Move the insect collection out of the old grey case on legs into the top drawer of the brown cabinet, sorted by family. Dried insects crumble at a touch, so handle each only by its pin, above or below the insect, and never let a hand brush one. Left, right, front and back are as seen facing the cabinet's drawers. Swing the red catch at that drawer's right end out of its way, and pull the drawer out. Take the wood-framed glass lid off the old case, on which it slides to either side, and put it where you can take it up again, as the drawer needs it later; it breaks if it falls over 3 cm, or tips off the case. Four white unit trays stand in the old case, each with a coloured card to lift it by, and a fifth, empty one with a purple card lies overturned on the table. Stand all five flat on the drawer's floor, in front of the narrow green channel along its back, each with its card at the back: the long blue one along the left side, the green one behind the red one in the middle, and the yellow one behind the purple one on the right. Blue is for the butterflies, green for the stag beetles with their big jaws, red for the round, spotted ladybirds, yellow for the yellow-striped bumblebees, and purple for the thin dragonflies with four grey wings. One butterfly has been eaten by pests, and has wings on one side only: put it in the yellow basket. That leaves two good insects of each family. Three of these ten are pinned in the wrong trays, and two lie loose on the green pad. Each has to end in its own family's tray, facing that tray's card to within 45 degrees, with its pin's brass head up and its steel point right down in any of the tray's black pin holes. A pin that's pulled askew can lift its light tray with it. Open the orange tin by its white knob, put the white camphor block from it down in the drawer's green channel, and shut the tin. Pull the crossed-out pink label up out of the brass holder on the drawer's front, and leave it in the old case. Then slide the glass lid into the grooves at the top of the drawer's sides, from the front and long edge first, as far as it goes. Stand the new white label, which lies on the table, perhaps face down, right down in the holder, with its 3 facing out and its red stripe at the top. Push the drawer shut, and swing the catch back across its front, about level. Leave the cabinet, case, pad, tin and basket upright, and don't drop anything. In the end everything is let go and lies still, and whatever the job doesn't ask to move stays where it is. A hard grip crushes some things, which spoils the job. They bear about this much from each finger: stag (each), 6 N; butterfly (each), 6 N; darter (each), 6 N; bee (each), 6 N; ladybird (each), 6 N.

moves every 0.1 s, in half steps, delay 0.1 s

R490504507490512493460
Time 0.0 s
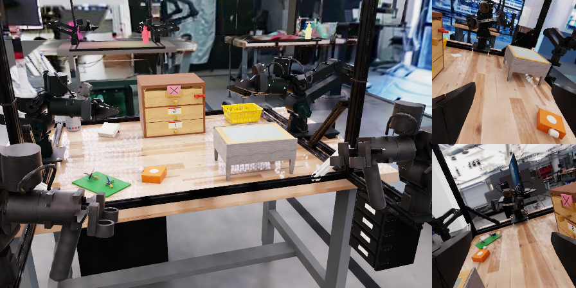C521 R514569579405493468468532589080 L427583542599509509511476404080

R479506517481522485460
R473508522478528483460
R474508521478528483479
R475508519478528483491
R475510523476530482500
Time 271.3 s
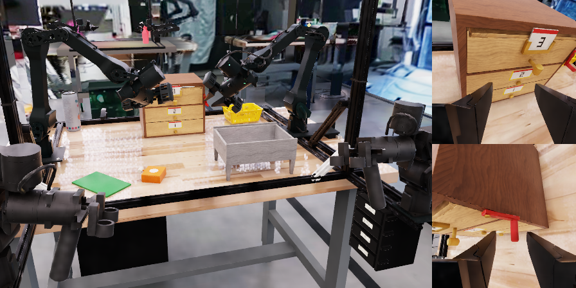C521 R495593604431558542569569519029 L447585581525540588595474485044

R481506505 L460482454
R478496499 L455480450
R478490496 L460480454
R475490493 L479490474
R467488490 L496496492
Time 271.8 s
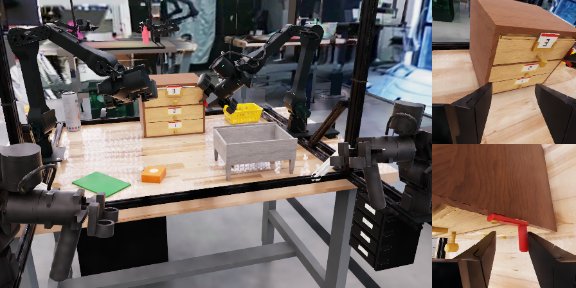C521 R490594605431559543571568519029 L437580570525540588595474485045

R463478489
R466472492
R475470493
R484470495
R490470497
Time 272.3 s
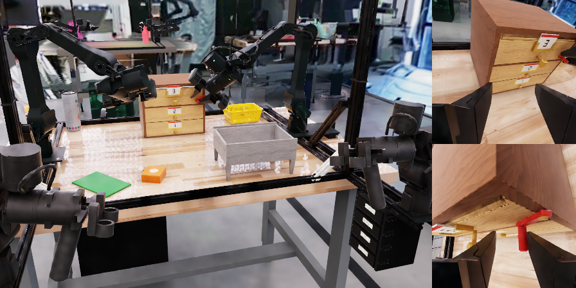C521 R482588603431558542570569519029 L437580569525540588595474485045

R494472498
R498482499
R498492499
R508504499
R517512501
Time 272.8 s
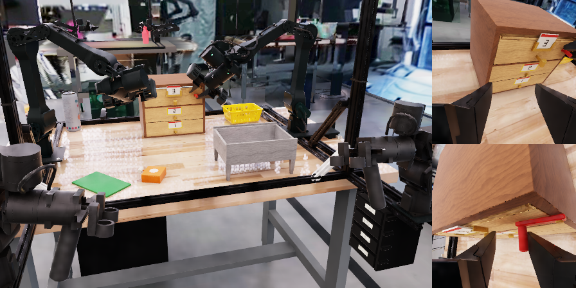C521 R482585603431559542570569519029 L437580569525540588595474485045

R531496489
R536478482
R533470480
R525474487500500500516
R518478489500500500516
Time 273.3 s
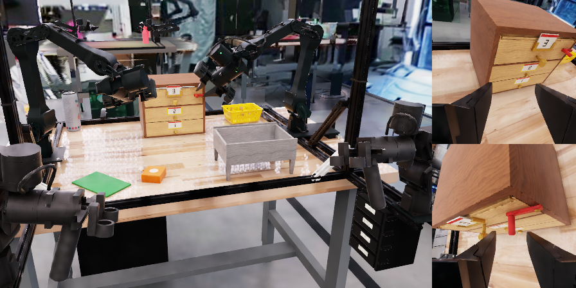C521 R489582599431558542570569519032 L437580569525540588595474485045

R514480491499500502511
R512484494
R509488494
R507490498
R505492496
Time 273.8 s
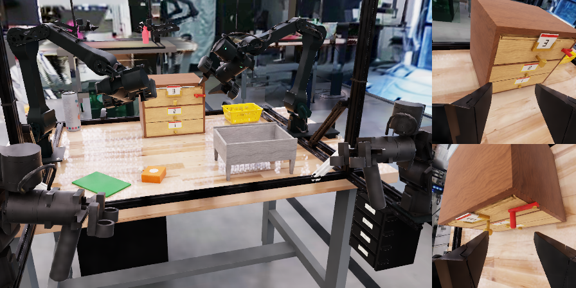C521 R492578597430558542570569519045 L437579569525540588595474485045

R505492496
R506492495
R507490498
R502492497
hold
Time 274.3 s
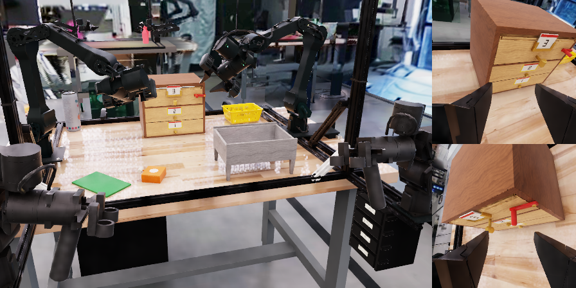C521 R493576596430558542569569519045 L437579569525540588595474485045

hold
hold
hold
hold
hold
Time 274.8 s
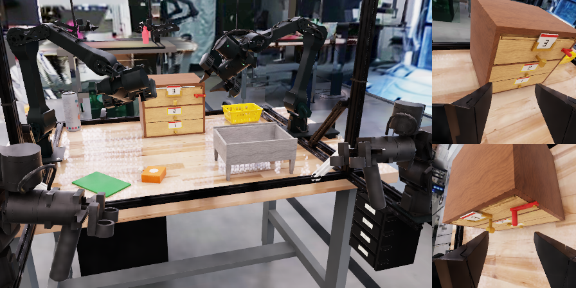C521 R493575596430558542569570519045 L437579569525540588595474485045

hold
hold
hold
hold
hold
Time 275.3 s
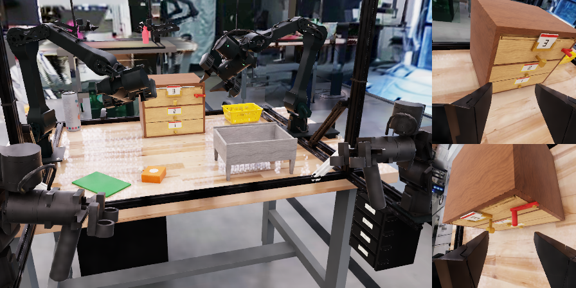C521 R493575597430558542569570519045 L437579569525540588595474485045

hold
hold
hold
hold
hold
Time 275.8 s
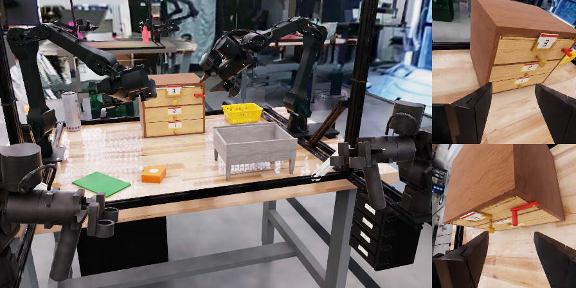C521 R493575597430558542569570519045 L437579569525540588595474485045

done
